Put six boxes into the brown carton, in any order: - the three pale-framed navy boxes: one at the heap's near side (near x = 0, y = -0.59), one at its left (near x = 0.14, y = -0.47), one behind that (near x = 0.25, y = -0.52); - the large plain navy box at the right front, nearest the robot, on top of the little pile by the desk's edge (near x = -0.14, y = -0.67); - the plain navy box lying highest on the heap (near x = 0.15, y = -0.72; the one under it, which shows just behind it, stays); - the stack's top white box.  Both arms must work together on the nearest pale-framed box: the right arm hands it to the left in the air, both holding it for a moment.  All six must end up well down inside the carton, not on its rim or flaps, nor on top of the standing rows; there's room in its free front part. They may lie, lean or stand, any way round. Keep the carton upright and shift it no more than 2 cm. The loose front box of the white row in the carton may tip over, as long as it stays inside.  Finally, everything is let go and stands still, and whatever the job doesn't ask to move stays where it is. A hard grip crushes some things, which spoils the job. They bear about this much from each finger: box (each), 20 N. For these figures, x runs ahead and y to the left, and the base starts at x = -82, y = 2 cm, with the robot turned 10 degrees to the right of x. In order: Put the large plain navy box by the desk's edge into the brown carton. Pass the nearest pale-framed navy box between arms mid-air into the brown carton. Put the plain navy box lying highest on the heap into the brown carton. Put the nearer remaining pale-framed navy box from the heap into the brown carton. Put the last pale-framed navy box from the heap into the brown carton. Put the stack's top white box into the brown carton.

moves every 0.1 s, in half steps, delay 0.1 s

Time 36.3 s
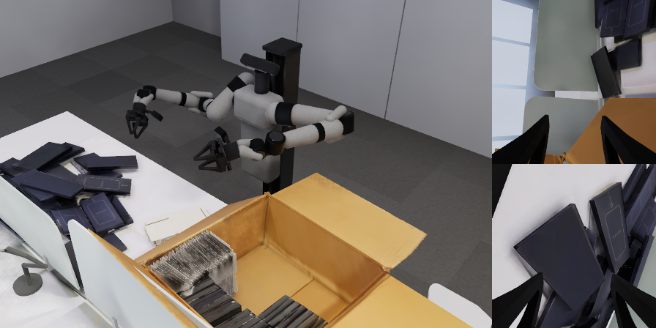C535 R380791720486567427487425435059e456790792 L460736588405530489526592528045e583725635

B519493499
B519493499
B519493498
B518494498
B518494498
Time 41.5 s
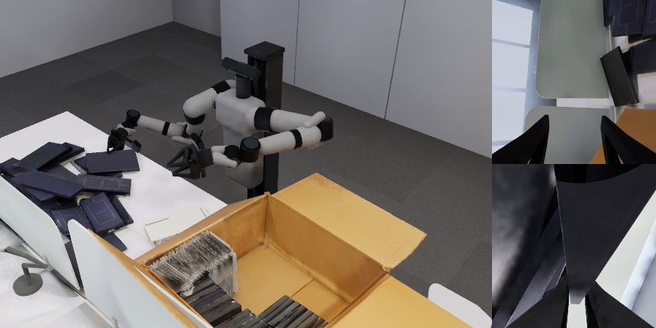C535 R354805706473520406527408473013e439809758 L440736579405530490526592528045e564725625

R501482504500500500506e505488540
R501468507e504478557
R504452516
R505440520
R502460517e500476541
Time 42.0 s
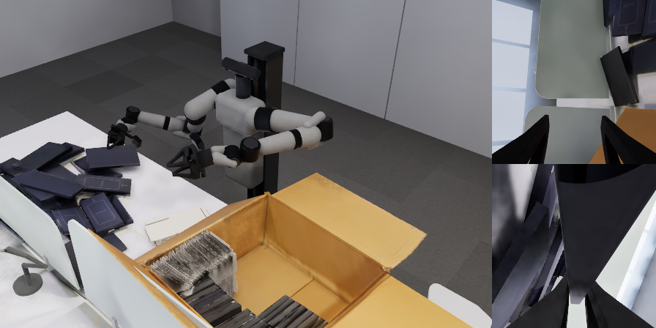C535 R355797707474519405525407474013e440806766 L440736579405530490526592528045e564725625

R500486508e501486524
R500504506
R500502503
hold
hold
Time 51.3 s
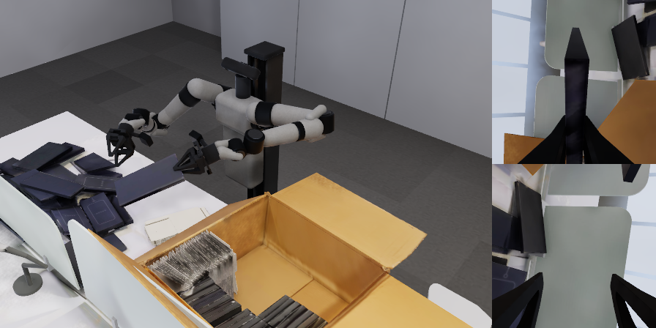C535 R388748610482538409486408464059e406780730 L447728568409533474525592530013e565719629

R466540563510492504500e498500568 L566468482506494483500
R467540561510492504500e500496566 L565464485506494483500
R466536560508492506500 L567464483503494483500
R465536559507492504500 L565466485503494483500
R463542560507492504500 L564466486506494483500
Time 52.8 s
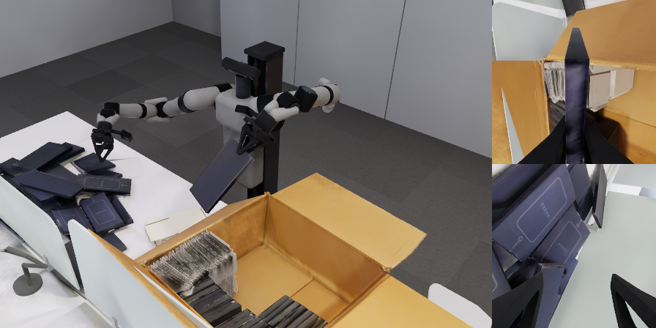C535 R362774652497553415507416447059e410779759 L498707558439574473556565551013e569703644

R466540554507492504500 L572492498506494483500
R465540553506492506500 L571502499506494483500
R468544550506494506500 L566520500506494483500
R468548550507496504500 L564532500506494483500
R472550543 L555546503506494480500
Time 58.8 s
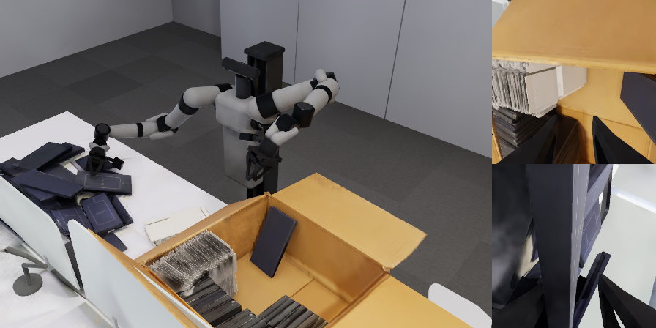C535 R349803661502526403535409477035e413791746 L503734565453586480566549557030e569698653

R501502499494500506492 L474462508495508513500
R500502500497500500492 L490484504497504506500
R499504501500500500492
R499506501500500500492
R497506503500502500492
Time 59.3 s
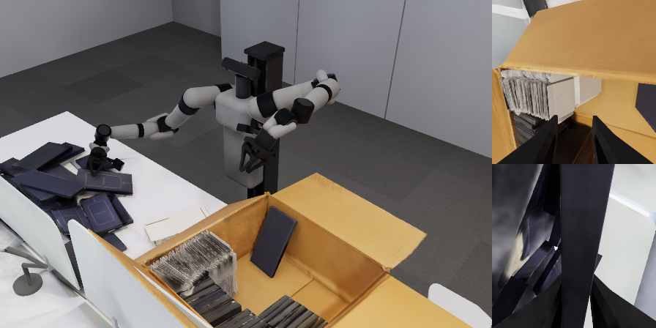C535 R349802660503522403539410481020e414792747 L499728566446582479564555554030e570699652

R499506501499502499492
R497502500500502500493
R497502500500502500495
R499502501500500500495
R499502501500500500506
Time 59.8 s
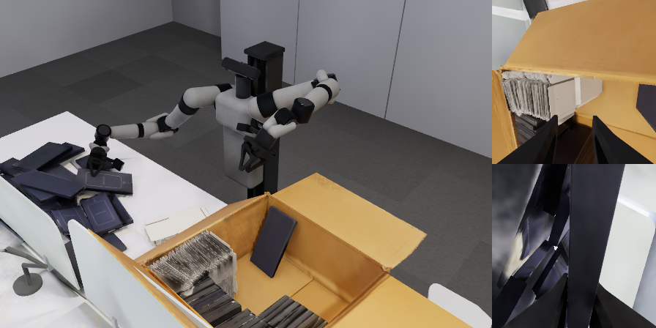C535 R349802660503522402539410481016e414792747 L499728566446582480564556553030e570699653

R499496501
R498480504
R503468506
R501470507
R503474506
R504478507
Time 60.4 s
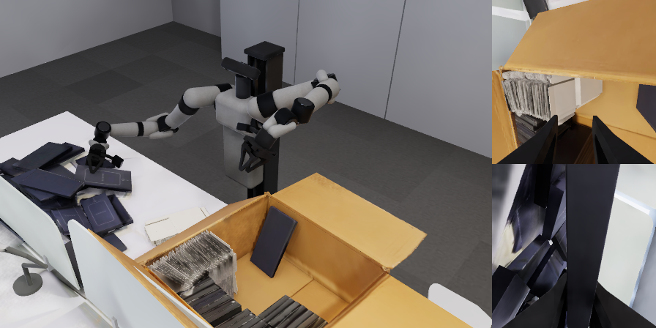C535 R349798661502522402538410481016e414791747 L499728566446582480564556553030e570699653

R503474509
R504476507
R504480504
R504480504
R504480504
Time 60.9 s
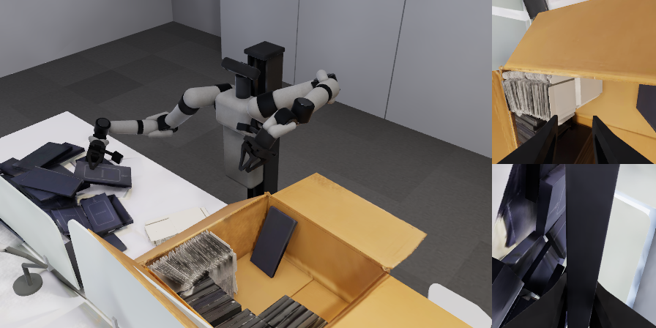C535 R349794662502522402538409480016e413791748 L499728566446582480564556553030e570699653

R503478506
R504484504e494490514
R504488502e495492513
R501494501
R504500499
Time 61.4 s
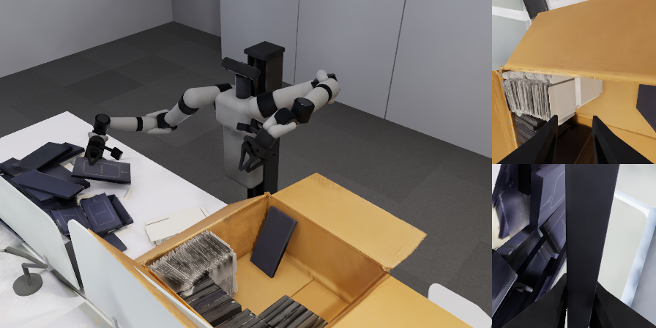C535 R348790664502522402539410480016e413789749 L499728566446582480564556553030e570699653

R506502497
R504502499
R503500497
hold
hold
hold
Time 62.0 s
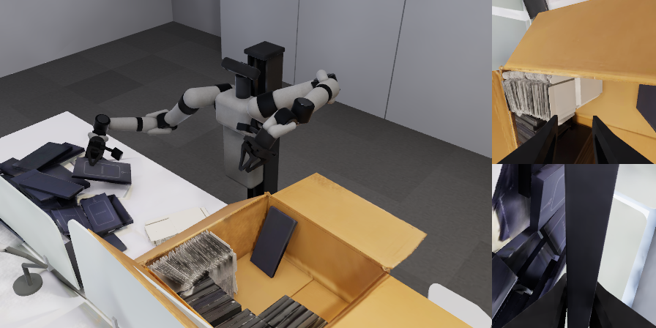C535 R349791663502522402539410481016e413789749 L499728566446582480564556553030e570699652

hold
R509482480500502497500 L482502504500502506516
R519464459500502494500 L463502508498504510516
R527452447500502492500 L452504513498506513509
R524456444499504490500 L450506514498506513500
R527462444500502489500 L453504514498506513500
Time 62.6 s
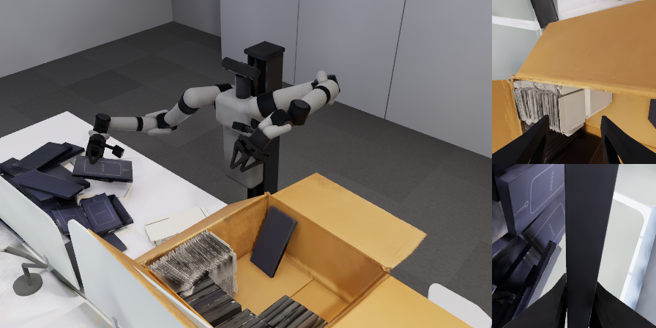C535 R352784656502523403534408479016e412789749 L492727568439577480561561550044e570700652

R527462444500504486500e492490500 L453506514498506513500
R525460443500504486500e490488498 L454508513498506513500
R525464445502502487500 L454508513497506511500
R525464445502504487500 L454510513497506511500
R528464443502504487500 L454512513497506511500
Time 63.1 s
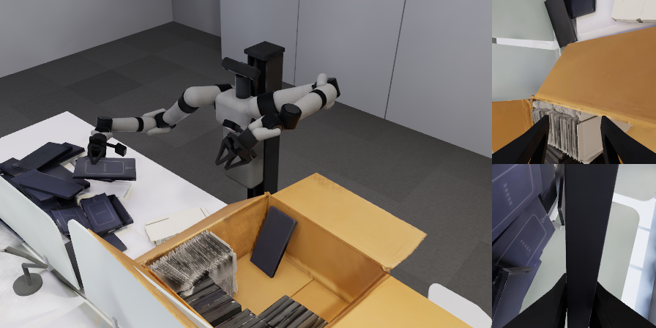C535 R359775642502523403522405478016e411787747 L480727571429568482556570545044e570701649

R530462441500502486500 L454512513497504511500
R530464439500502486500 L454514513497504511500
R531464440500504486500 L453514514497506511500
R533462439499504484500 L454516513498506513500
R533464439499502484500 L454516513498506513500
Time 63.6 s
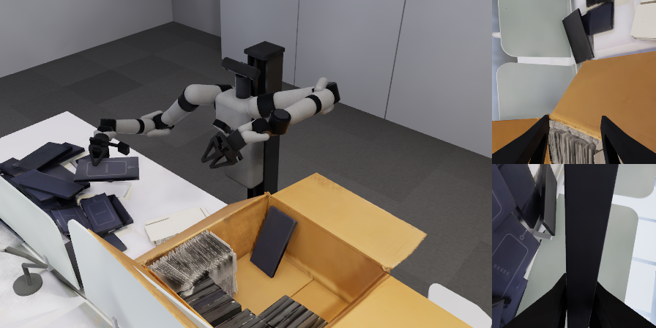C535 R365767627500526403510404475016e409786741 L469727575421558483549578540044e570704646

R533466439499502487500 L453516512497506511500
R534464437499502487500 L453516512497506511500
R534466437500502486500 L452516513497506511500
R533468436500502486500 L453518512497506511500
R531466437500504486500 L453516512497506511500
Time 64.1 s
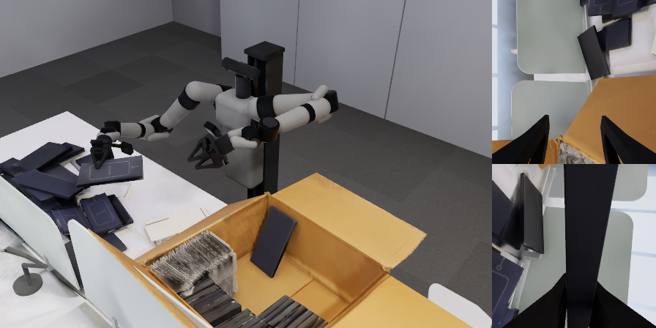C535 R373759612501526403497403474016e409785731 L457729578414548486541584535044e568708639

R531470437500504486500 L454518510497506511500
R528474437500504486500 L453518512498506513500
R530476436500504486500 L452520510498506513500
R533476436502502484500 L453520509497506511500
R534478434500502486500 L452518507497506511500
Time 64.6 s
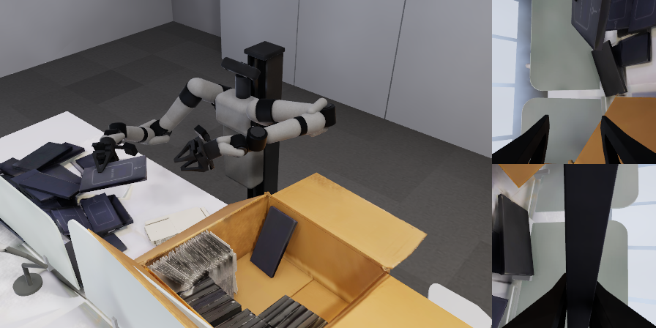C535 R380753597501527404485405474016e409782718 L446732580408538489533590530044e566717630

R531478434500502489500 L450520506500506511500
R533482433500502489500e507474446 L445522503500506508500
R530480439500502492500 L446522501500504506500
R522484460 L465516501
R509490483 L467516501
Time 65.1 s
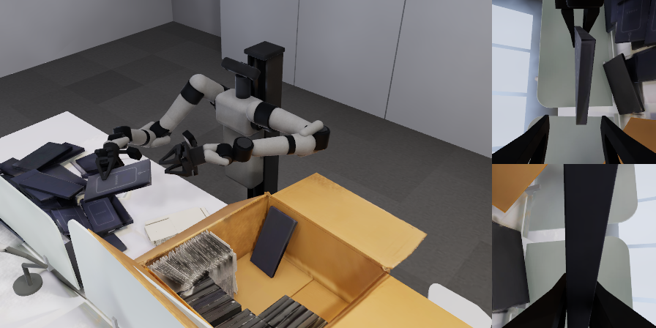C535 R387749582502528404477407472016e411777706 L433735582405529493527593527044e560732620

R500500494 L466518493
R497504497 L463516499501500501500
L475512499
L480512499
L483512497
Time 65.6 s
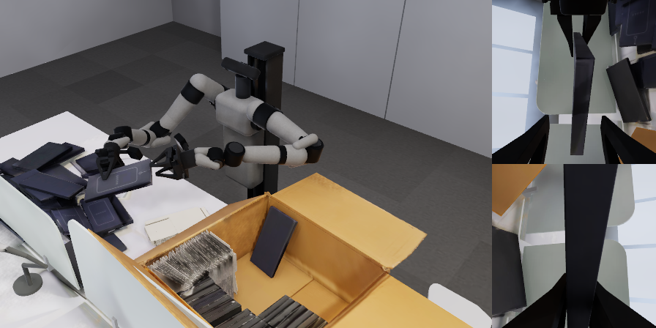C535 R388748581502528404477407473016e411776705 L426737581404528493525593527044e554740616

L483512500
L484512498
L484510498
L486510497
L490510498
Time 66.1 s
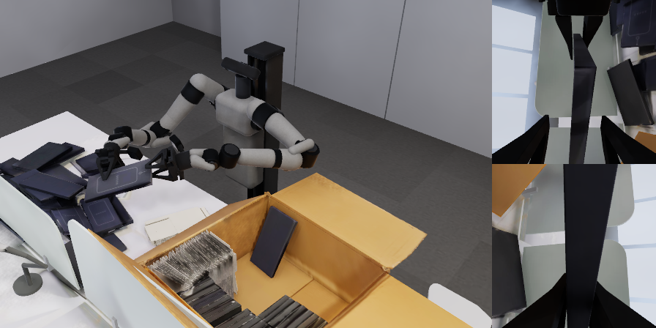C535 R388748581502528404476407473016e412776704 L423738580404528493525593527044e551743614

L496510498
L499508499
L500508497
L499508499
L500508500
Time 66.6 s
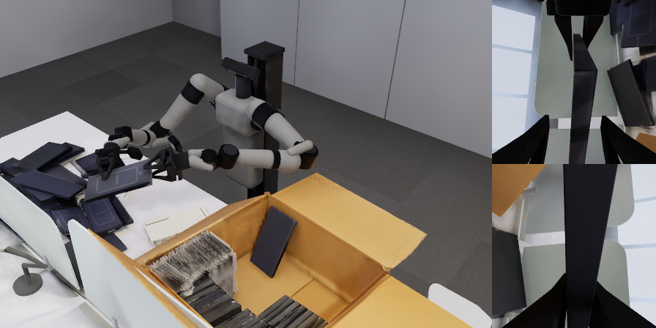C535 R388748581502528404476407473016e412776704 L422738580404528493525593527044e550744614

L500506500
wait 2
L500504500499500499495
L500504500499500499495
L500504500500500500492
L500502500500500500492
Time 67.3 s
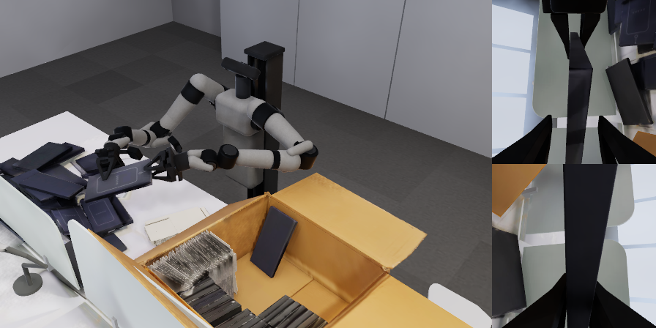C535 R388748581502528404476407473016e412776704 L422739580405529492526593527039e550744614

L500502500500500500492
L501502501500500500492
L500502500500500500492
L500502500500500500492
L500502500500500500492
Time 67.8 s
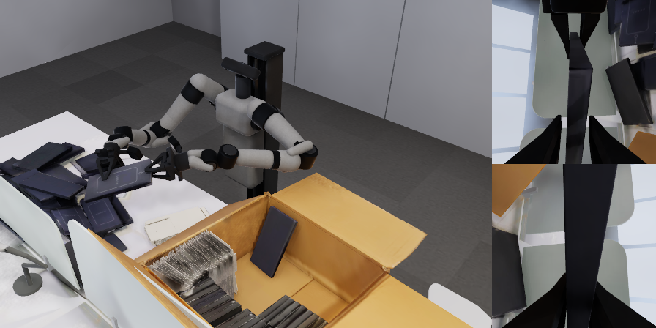C535 R388748581502528404476407473016e412776704 L422739580405529492526593527022e550744614

L500502500500500500492
L500502500500500500493
L500500500500500500495
hold
hold
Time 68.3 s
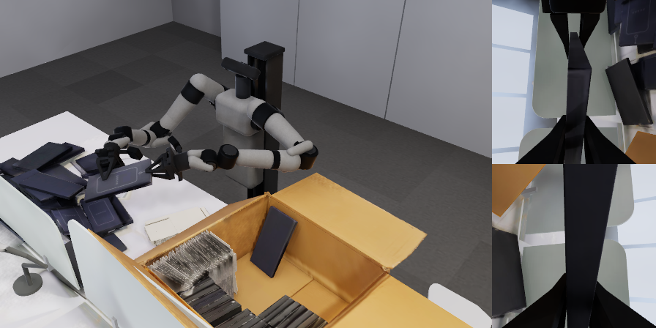C535 R388748581501528404476407473016e412776704 L422739580405529492526593527015e550744614

L500502500500500500506
hold
hold
hold
R501502501500500500540
R500502503500500500540
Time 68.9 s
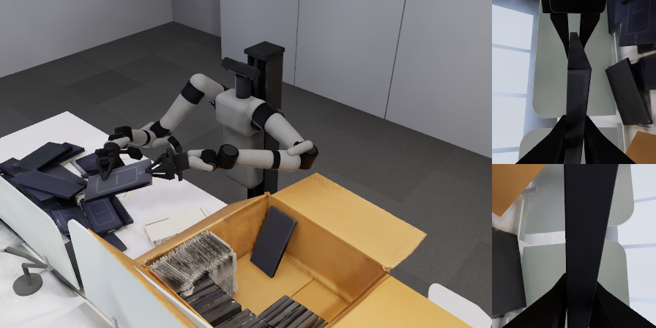C535 R388748581501528404476407473022e412777705 L422739580405529492526593527015e550744614

R501498516501500499532 L503500500
R501496527501500499512
R497494544 L514494495
R480504557500502500500 L526490489
R464510564500506503500 L543482484
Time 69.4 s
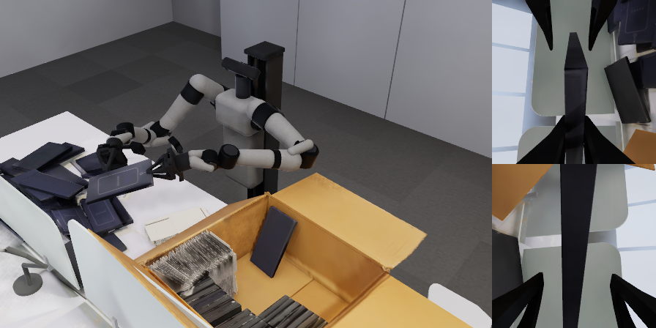C535 R390745585503527404477406474058e411778708 L423739579405530492527592528014e551743614

R463518563498504504500 L554474482
R459524561498504504500 L563474476
R456528558497504506500 L564474475
R462530556498504507500 L566474471
R460530557496504507500 L566472473
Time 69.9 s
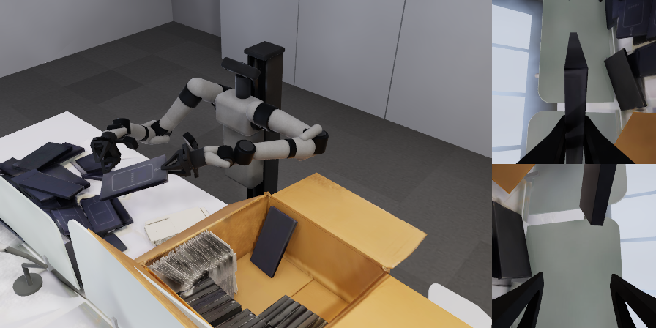C535 R379748600497525403479405476058e410783719 L437733575405531493528592527014e560732620

R462530558496504507500 L566472473
R460534557497504506500 L566470476
R463534554497504508500 L566472476
R466532554497504508500 L566474476
R466534554496504507500 L566474476
